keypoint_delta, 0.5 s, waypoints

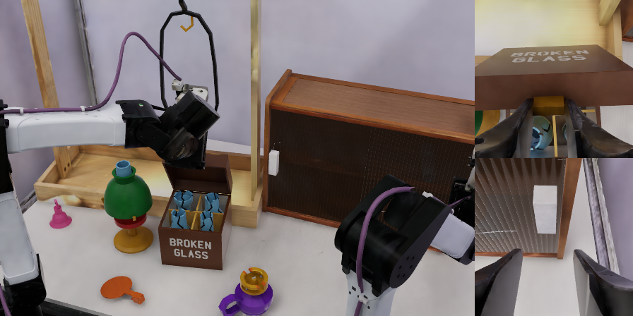R 462 700 858, 34 25 91, 94 -1 -35, 42. L -95 633 951, 14 50 86, 98 2 -17, 24. Camera 884, 0 55 83, 100 0 0

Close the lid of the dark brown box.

R500500500504500498496500502 L494551446494474515503476511
